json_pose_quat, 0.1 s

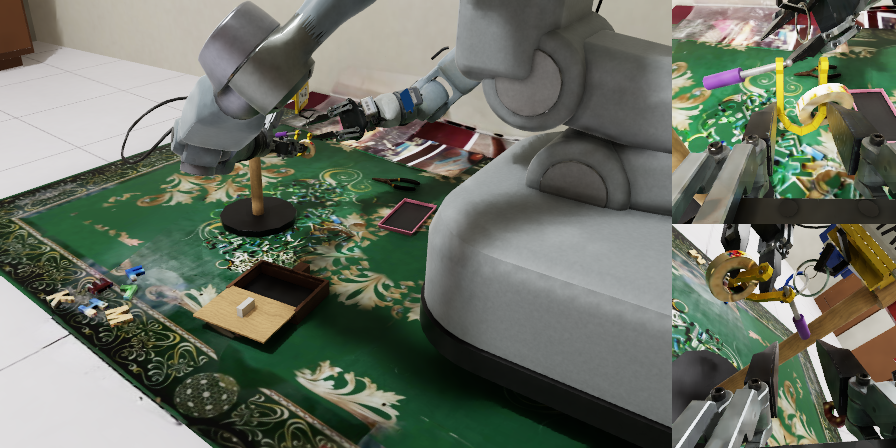R 450 -40 210, 52 85 -10, 53 -22 82, 29. L 428 32 203, 8 -93 -37, -100 -8 0, 35. Camera -365 993 696, 51 -71 -48, -81 -58 -1
{"right": {"position": [0.450, -0.040, 0.210], "rotation": [0.022, -0.405, -0.622, -0.670], "gripper": 0.029}, "left": {"position": [0.428, 0.032, 0.203], "rotation": [0.381, 0.609, -0.560, 0.413], "gripper": 0.035}}

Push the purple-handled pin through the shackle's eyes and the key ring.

{"right": {"position": [0.465, -0.039, 0.219], "rotation": [-0.016, -0.345, -0.649, -0.678], "gripper": 0.028}, "left": {"gripper": 0.000}}
